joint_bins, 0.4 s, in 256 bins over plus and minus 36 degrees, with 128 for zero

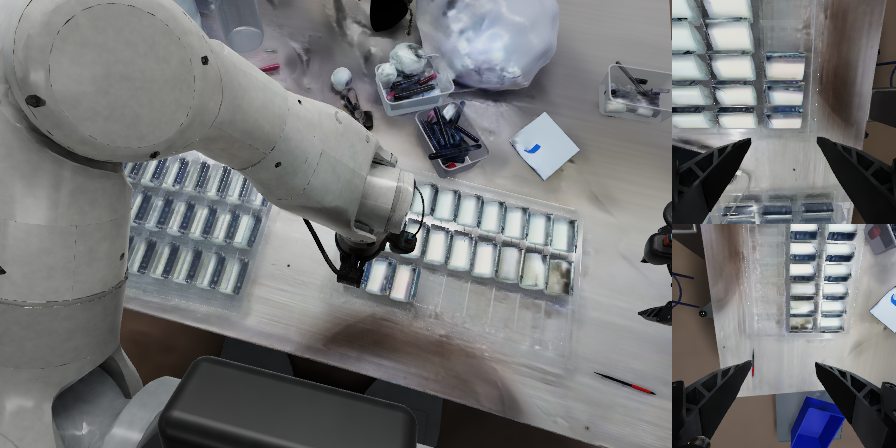R joints -110 62 65 -102 58 -14 45, 334 -432 229, 0 0 -100, 100 -5 0, 79. L joints 141 94 -126 -108 -104 32 -14, 313 2 119, 0 0 -100, -100 4 0, 80. Camera 89 -17 815, 36 9 -93, 24 -97 0

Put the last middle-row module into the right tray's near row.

done
